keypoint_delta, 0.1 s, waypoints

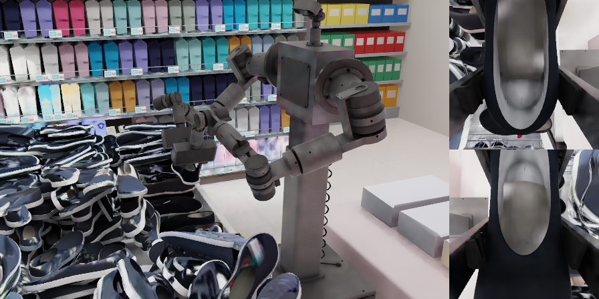R -157 724 1770, 16 88 -45, -94 0 -33, 52. L -138 728 1719, -16 88 45, 94 0 33, 55. Camera 1068, 0 34 94, 100 0 0

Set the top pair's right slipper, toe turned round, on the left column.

R500500501462500487539500513 L500500499537500513464499488
